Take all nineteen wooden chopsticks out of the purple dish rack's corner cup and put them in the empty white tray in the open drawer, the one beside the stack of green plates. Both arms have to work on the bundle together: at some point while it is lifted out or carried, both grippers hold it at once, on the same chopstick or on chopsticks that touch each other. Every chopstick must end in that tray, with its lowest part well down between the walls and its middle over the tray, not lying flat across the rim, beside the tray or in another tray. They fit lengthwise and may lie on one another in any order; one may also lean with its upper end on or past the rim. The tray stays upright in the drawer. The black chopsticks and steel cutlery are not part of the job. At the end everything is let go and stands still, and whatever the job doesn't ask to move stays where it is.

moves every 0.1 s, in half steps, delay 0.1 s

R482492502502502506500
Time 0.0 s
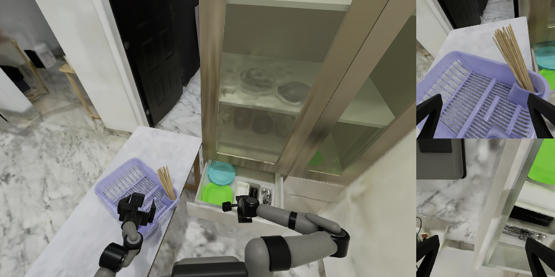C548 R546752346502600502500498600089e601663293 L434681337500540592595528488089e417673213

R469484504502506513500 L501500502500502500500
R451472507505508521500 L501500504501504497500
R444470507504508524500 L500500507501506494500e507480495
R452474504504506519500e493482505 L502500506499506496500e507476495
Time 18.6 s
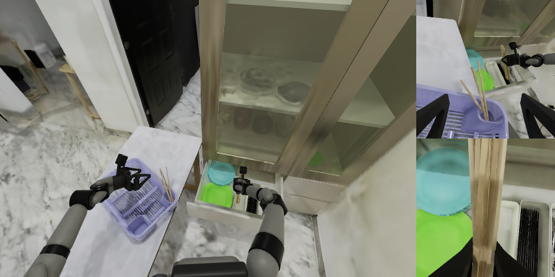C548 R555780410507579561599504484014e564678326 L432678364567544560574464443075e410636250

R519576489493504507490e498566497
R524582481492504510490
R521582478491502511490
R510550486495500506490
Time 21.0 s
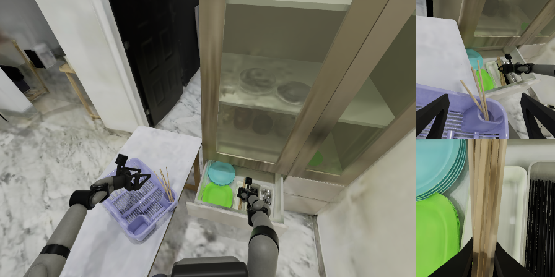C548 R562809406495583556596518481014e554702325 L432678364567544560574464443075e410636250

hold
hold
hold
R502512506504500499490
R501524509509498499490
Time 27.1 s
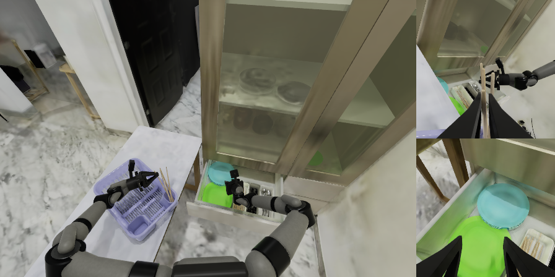C548 R531752396470557577595508530042e582665314 L441697375589506545542450424006e405645277

R470448499508492504500 L504500495
R468452495506490505500 L502500496503500505500
R464448486506488505500 L504498495505500507500
R454434483509484506500 L504498492505500507500
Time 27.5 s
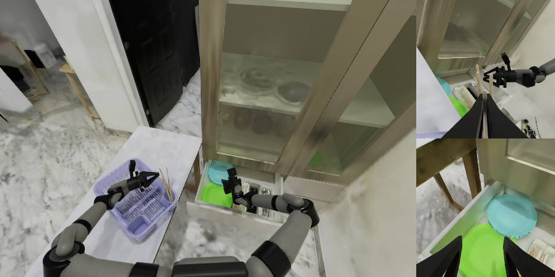C548 R525742394463552577592510538042e582658312 L442696374589506545543454422003e405644275

R477456491507490503500e490466492 L503500493
R476462490505492504500e488466494
R464452486506488505500 L501500497501500502500
R441432485510484508500
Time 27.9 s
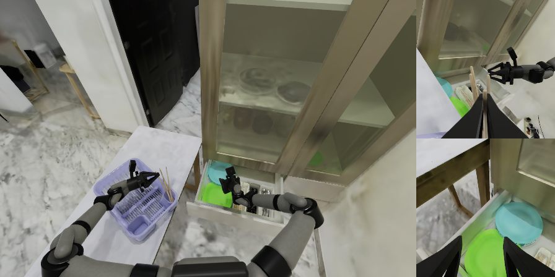C548 R520734391457549576589510544042e581652310 L442695373589507545544456422003e406644274

R464454491508490504500 L502500499
R466458489508490504500 L498488501
R458452485508488504500 L496476505
R445440480509484506500e486466490 L493470507
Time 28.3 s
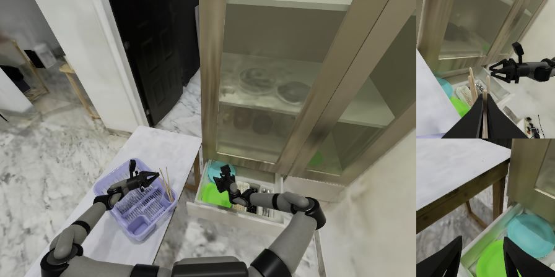C548 R512725389450544574585511551042e580648308 L442694373589508545544456421003e406643274

R464458491508490504500e484472494 L495476506
R453452484508488504500 L486454512
R425442469509480506500 L479430519
R403428462511476509500 L475402527
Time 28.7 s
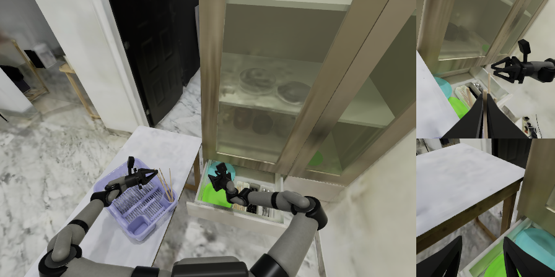C548 R503715386443538573581510558042e578643307 L441688375589509545544455422003e406641273

R401426466514476510500 L478402525
R402432463514476510500 L478412518500490500500
R402436460513476508500 L479414515498482501500
R413444465512480506500e464476508 L483434507498478501496
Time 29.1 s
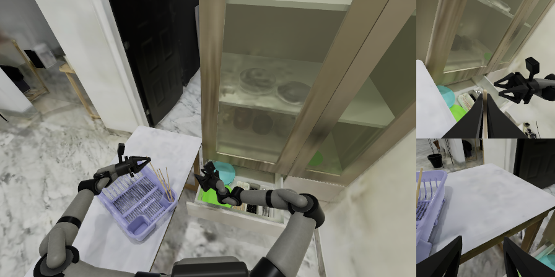C548 R485701380430528566570509571042e574639307 L435670379587509549547456424003e408638270

R425452469512482506500e463476506 L486452500498476501500
R434458470509484506500 L491468494496476501500
R460480481504490502500 L494484495497484499498
R459474482505490504500 L492480496497484499498
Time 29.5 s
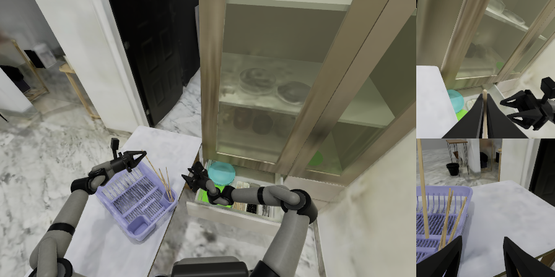C548 R472692374422521560562506578042e568635309 L433660380578511561559455433003e409635263

R445464477506486505500 L491478497496478501498
R430454473507484507500e463480503 L490470492496476501498
R455470480505490504500e467480498 L494476495497484499498
R461474483507490503500 L494484495497486499498
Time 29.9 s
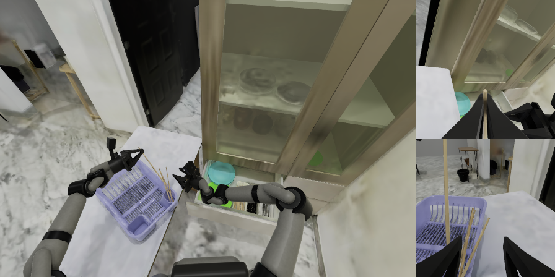C548 R462685370417516554555505583042e564634310 L431655379569512571568454443003e409634257

R461480483505490504500 L494486495497484499498
R460474484505490504500 L495488493496484501498
R459474482505490504500e472484498 L497482495497488499498
R469480487504492502500e472482495 L498488497499492498498
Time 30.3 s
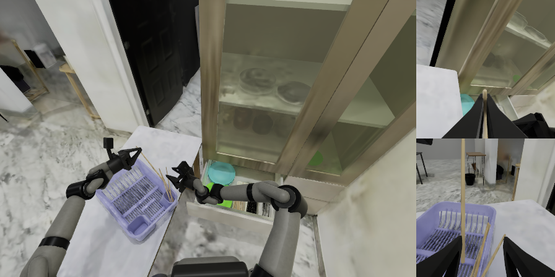C548 R455681368414512550550503586042e560632310 L430652378561514578573453451003e410634253

R476486490503494501500 L498492497499492498498
R482490491503496501500 L498492497498492501498
R485490493 L498492497
R485488493502496503500 L499494498499496498498
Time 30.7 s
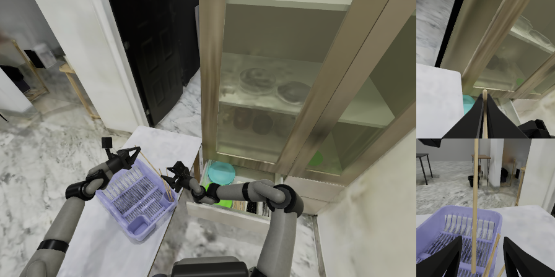C548 R451679366412511547548502588042e556630310 L429650378557515581576453455003e410634252

R487488495 L499496498e491508494
R487492495e477486491 L501496497500496500498e491508494
R485492493501496502500e476482490 L494506499498494501498
R487492492504494499500 L489518498496494501498
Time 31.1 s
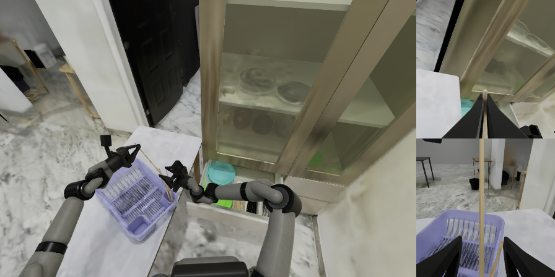C548 R449677365412509546547502588042e555629310 L430647378556513582576453456003e409635250

R495496496 L497506499
hold
hold
hold
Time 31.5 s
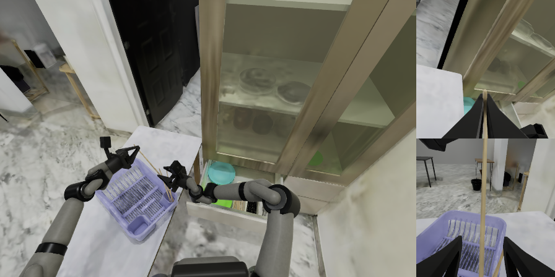C548 R448676365411508545545501589042e553628309 L429648377555515582577452457003e409635250

hold
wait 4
R478502508498500501492
R461504517497500499492
R449506521497500499488
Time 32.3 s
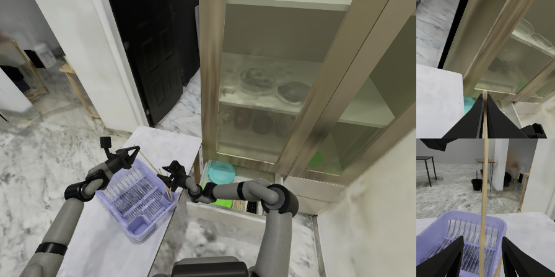C548 R446676366411508545545500589036e551628310 L429648377554515583577452458003e409635250

R450510520497500499493
R472510512497502499481
R491506504497502499485
R499504503497502499482e487492492
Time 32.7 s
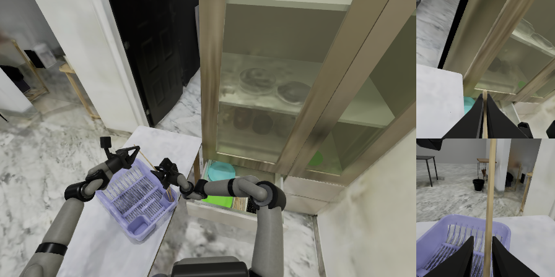C548 R438677368410509544544500590014e545630313 L429648377554515583577452458003e409635250

R502502503498502501490e486490490
hold
hold
R508490502 L506490501
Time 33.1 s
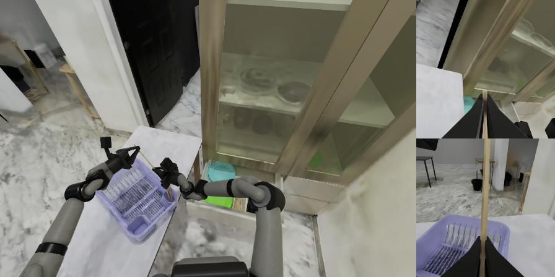C548 R438677369411509545545501589003e544629312 L430648377555515582577452458003e409635250

R516480501 L516480501
R519472499 L519472504
R520464501 L519468504
R520466501 L521468502
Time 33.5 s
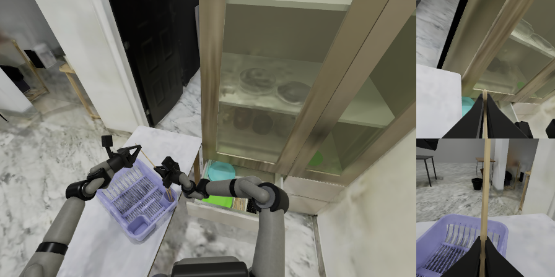C548 R441675369411509545545501589003e546628310 L432646378554515583577452458003e409635250

R520468501 L521470502
R520468501 L521472502
R520468501 L521472502
R512480499 L514482503
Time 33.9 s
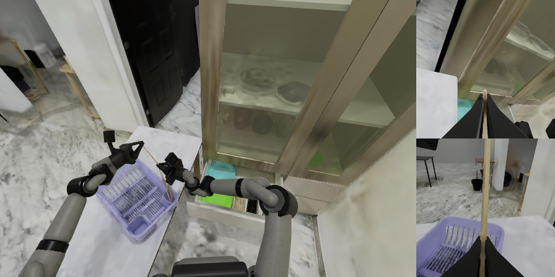C548 R445669370411509544545501589003e550625307 L436641378554515583577452458003e410634251

R504490499 L506492501e492504503
R498496497 Le491506501
hold
L499506498
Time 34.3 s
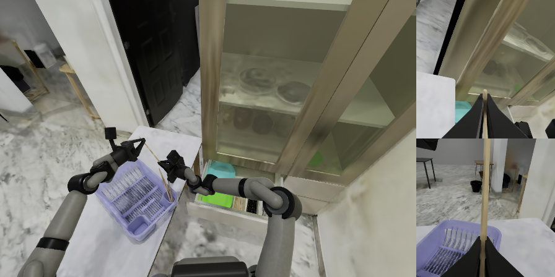C548 R446666370411508545545501589003e552624305 L437638378554515583577452458003e409634252

hold
hold
hold
L500498500500500500514
L501498497500500500514
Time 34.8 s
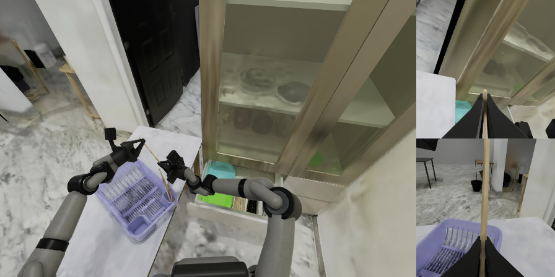C548 R446667370411509545545501589003e552624305 L437638378554515583577452458004e409634251

R520510508496504498498 L492498488500500500528
R540522516493510497498 L487496477500500500518
R558534521489514495498 L484494477500500500516
R570534527489518495498 L489494481500500500508
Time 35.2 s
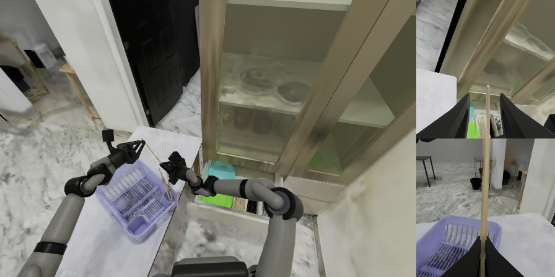C548 R449670370412511546547503588003e553624305 L435639376554516583577452459033e409634250

R567534527491518494498e538510496 L494494485
R567536527491516494498e537512497 L489496476500502500516
R568538528489516495498 L482498466500502500516
R569540526488518494498 L477498463500500500510
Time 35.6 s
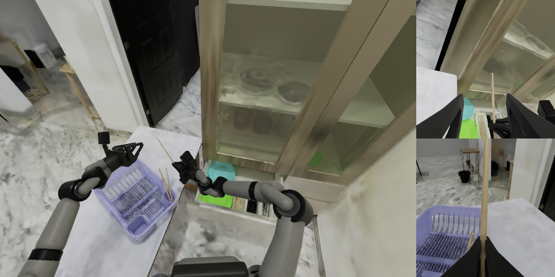C548 R462675375418517554556506583003e559625303 L433638372554516583577452459048e409635246

R567542524487518495498 L483518468496504505511
R569540526487518495498 L489538476494508509510
R570540527489518495498 L492550481494510509506
R569546526488518494498 L497552485494510509505
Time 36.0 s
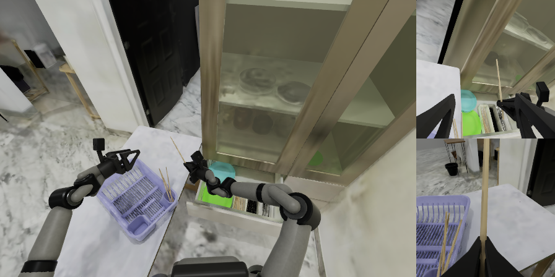C548 R474682380425524561564510576003e563626301 L430642366556520580578455457062e410637242

R569548526488518494498 L500558490492512510500
R569546526488518494498e528520502 L503562493491512511500
R569548526488520494498e531522506 L502560496491510508500
R566552525489520495498 L502556496491510508500
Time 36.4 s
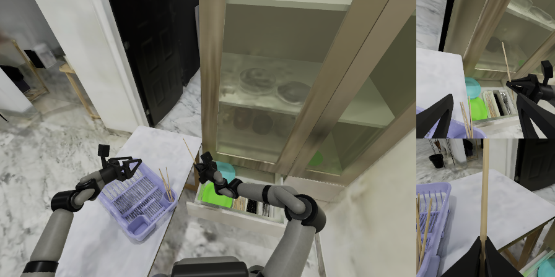C548 R486691384433532567573512568003e567627300 L429653364560528575578459453066e410637242

R561550521489518495498 L504556495492510510500
R562556520488518494498 L502550496494510509506
R565560521488520494498 L505546497495510506506
R560560520488518494498 L503544498495508506500
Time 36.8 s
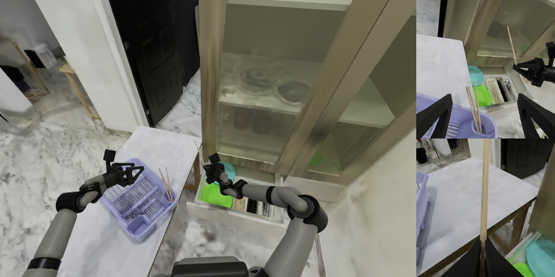C548 R496700388441539571580514559003e570631302 L429664363562536570578462450070e409637243

R557564516487518495498 L502538499495508506500
R556566515487520495498e517530518 L503534498495508506500
R555568513487518492498e516532520 L503532498496506505500
R551570511488518494498 L499528498498504504500
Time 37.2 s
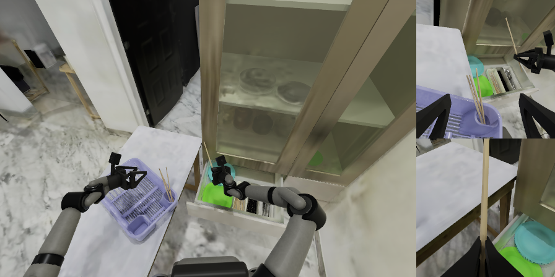C548 R507711391451546574587515548003e572635305 L430671363564541565577463447071e409637245

R549566515488518494498 L500522500498504504500
R544568511488518494498 L503518501498504504500
R543572509488518494498 L503514501
R539578504488516494498 L502512499
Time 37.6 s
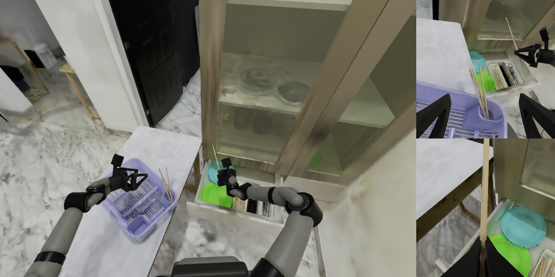C548 R516722394462553576592515536003e573640308 L430675363564544563577465446071e408638246

R541576503488516494498 L502510499498502501500
R539576504488516494498 L499506498
R537576504488518494498
R537576504487518495498e504548524 L500502500
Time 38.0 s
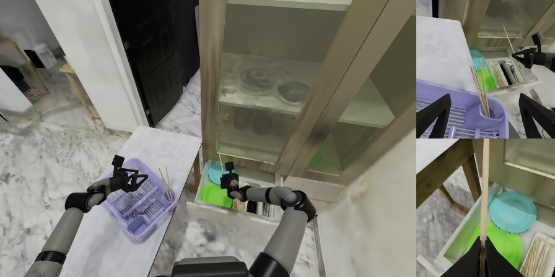C548 R523736396472560575596513525003e572646313 L430677363564545562576465446071e408638246

R534578501487516495498e506550523
R536576502488516494498
R538576503490516492498
R530574501488516494498
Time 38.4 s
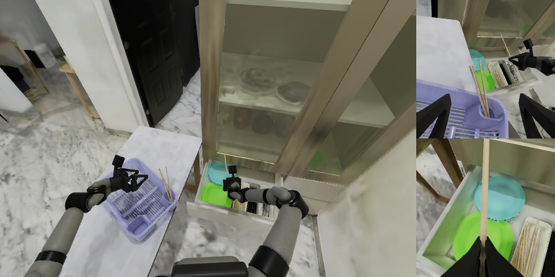C548 R530749397483566573598511513003e571654318 L430677363565545562576465445071e408638246

R531574503488516494498
R533574502488516494498
R533576499488516494498
R534578496488516494498
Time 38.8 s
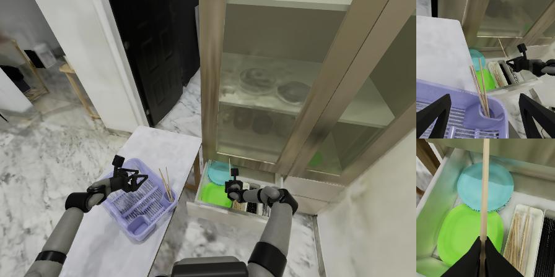C548 R537762399493571570600508502003e566661322 L430677363565545562576465445071e408638246

R532576497488514494498
R531578496487514495498
R532580493485514496498
R529580492484514499498
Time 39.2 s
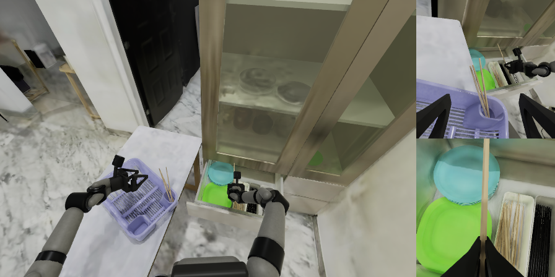C548 R543776400502576565600504492003e563670325 L430677363565545562576465445071e408638247

R528578491484514499498
R528580488483514500498
R526582485481512501498
R521582481482510505498
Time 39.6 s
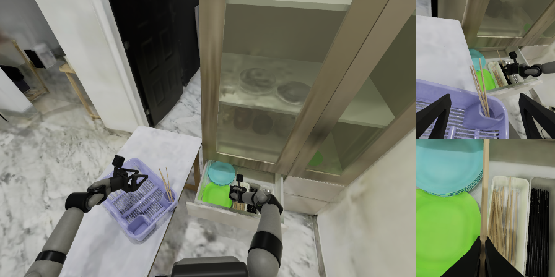C548 R550790400508582557598503482003e561682326 L430677363565545562576465445071e408638247

R514582478480508509498e495568493
R514576478480506509498e494566492
R517556479485504503498
R516550477487502502498
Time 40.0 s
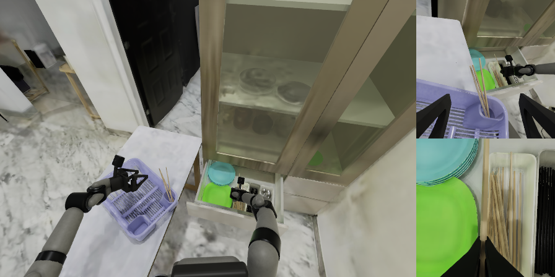C548 R552802399506588547597506477003e558692326 L430677363565545562576465445071e408638247

R509544484489502505498
R501538487492502506498e486532497
R498538482491502504498e486530497
R505534479489502502498
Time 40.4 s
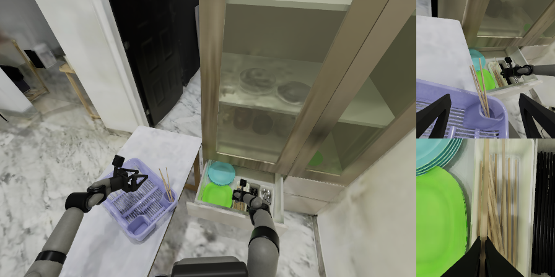C548 R554809398504590543596507475003e555698325 L430677363565545562576465445071e408638247

R510530483491502501498
R505522489494500502498
R495520489
R495522486494500502498
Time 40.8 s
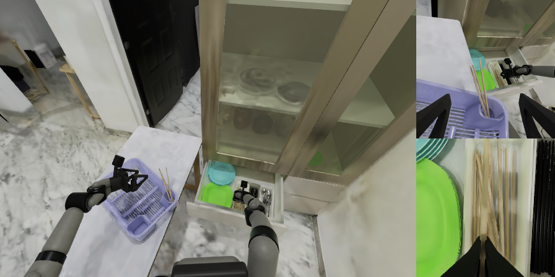C548 R556812397504592539596507473003e551701326 L430677363565545562576465445071e408638247

R501524484492502503498
R501520487494502502498
R493516486e493508500
R493514486e506506498
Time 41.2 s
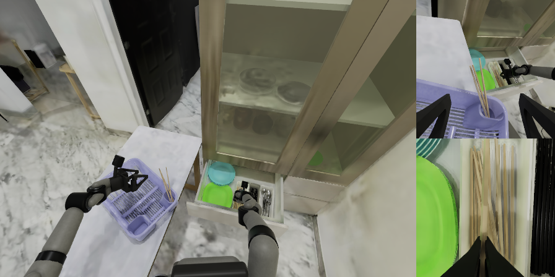C548 R556814397503593538596508472003e544703326 L430677363565545562576465445071e408638247

R501512487
R510510486
R511510485
R505508489
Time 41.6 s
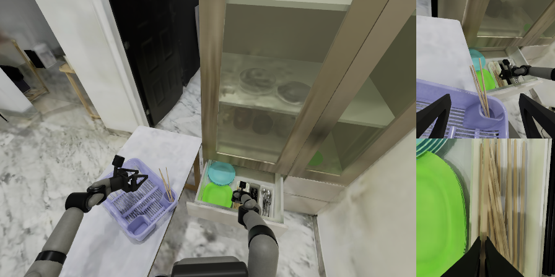C548 R554815396501593537596509473003e544703327 L430677363565545562576465445071e408638247

R504504495
R503502498
hold
hold
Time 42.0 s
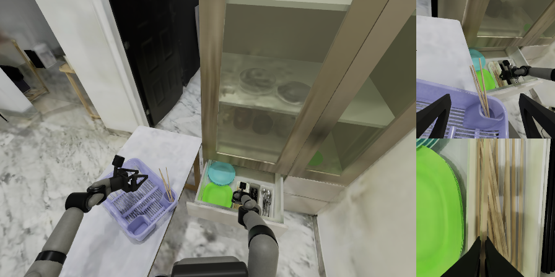C548 R554816395502593536596509473003e545704326 L430677363565545562576465445071e408638247

hold
hold
R502518496
R504536495
R506546488
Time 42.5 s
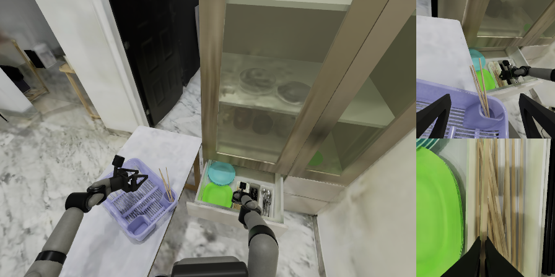C548 R554817396502593537596509473003e547705326 L430677363565545562576465445071e408638247

R511546485
R511540485
R498532487497498499498
R491522494
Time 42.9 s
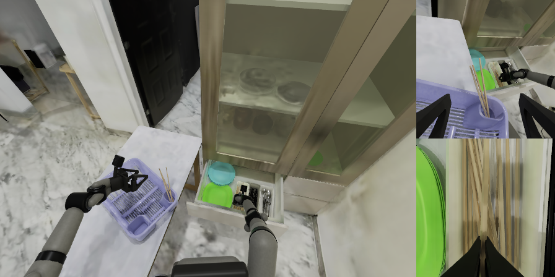C548 R558824394504593536596507472003e554714322 L430677363565545562576465445071e408638247

R481516501e488518494
R478512503503496505498
R478512503503496505498
R486512500
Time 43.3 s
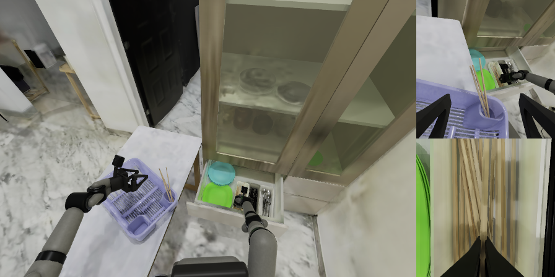C548 R558828393504593536596506473003e553719320 L430677363565545562576465445071e408638247

R488514501
R484510501
R479504505501500504515
R477498506501498504515
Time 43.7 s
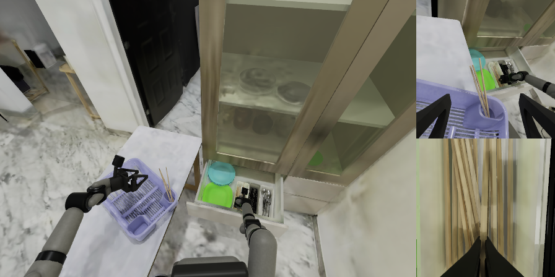C548 R559830392505593536596506472004e551723318 L430677363565545562576465445071e408638247

R484496509502498503512
R488496508
R494494509
R497496507
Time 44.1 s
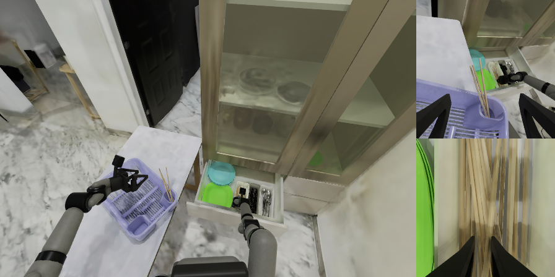C548 R556830393503593535596507473016e550723318 L430677363565545562576465445071e408638247

R497496507
R496496505
hold
R501498504
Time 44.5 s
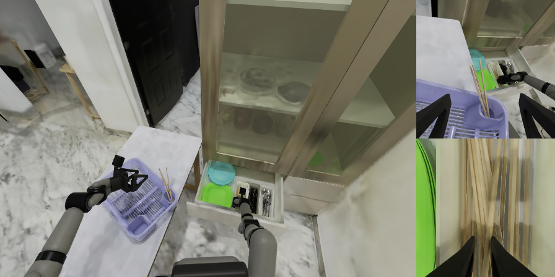C548 R555830393502593536596509473016e550723318 L430677363565545562576465445071e408638247

R506500501
hold
R494504495
R497502495
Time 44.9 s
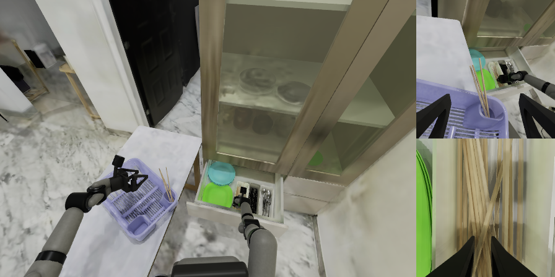C548 R557829394503593537596508473016e550723318 L430677363565545562576465445071e408638247

hold
R505502497
R509500499
hold
